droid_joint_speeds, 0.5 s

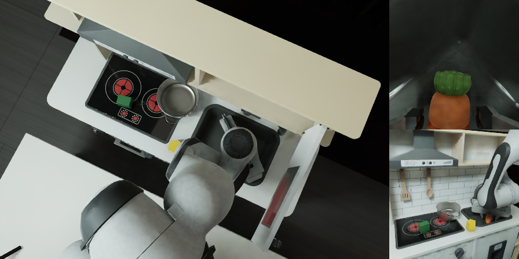R joints -12 17 -8 -149 -14 174 78, 434 -148 -35, 11 -11 -99, -63 -78 1, 51. Camera 273 -68 1055, 14 6 -99, 43 -90 0

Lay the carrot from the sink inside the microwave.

[0.00, 0.00, 0.00, 0.00, -0.01, 0.00, 0.02, 0.63]
